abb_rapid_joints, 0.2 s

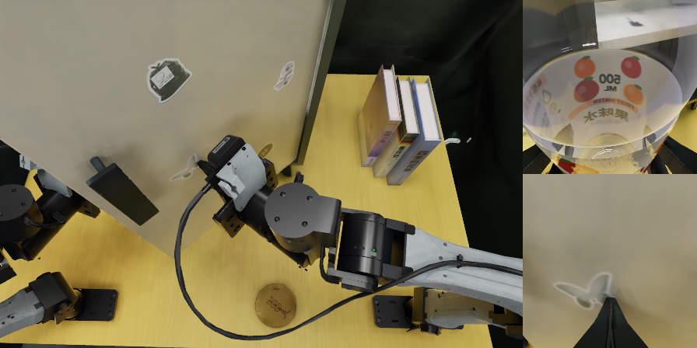R joints 78 87 91 -15 26 3, 169 42 424, 61 77 -17, 79 -61 4, 0. L joints -45 38 45 -28 -25 -8, 233 266 298, 90 -30 -32, -32 -95 -2, 59. Camera -29 -41 855, 41 1 -91, 2 -100 0
T_ROB_R: MoveAbsJ [77.9,87.2,91.1,-15.1,26.0,2.5], vmax, fine, tool0;
T_ROB_R: g_MoveTo 0.0;
T_ROB_L: MoveAbsJ [-45.0,38.1,45.0,-27.8,-25.0,-8.2], vmax, fine, tool0;
T_ROB_L: g_MoveTo 59.2;

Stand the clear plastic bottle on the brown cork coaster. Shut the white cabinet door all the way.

T_ROB_R: MoveAbsJ [74.4,98.5,103.3,-15.6,30.2,4.7], vmax, fine, tool0;
T_ROB_L: MoveAbsJ [-30.3,29.0,37.5,-24.6,-5.7,-1.0], vmax, fine, tool0;
T_ROB_L: g_MoveTo 54.8;
